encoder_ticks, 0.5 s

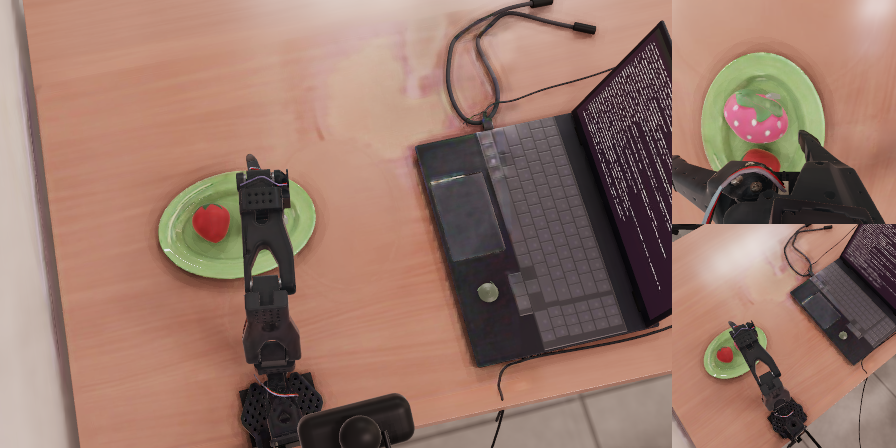R joints 10 14 -13 89 12, 224 -42 72, 1 0 -100, -100 2 -1, 94. Camera -308 6 1423, 35 -10 -93, -27 -96 0
2166,2204,1900,3056,2189,94

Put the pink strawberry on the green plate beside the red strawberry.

2361,2016,2065,3063,2383,94
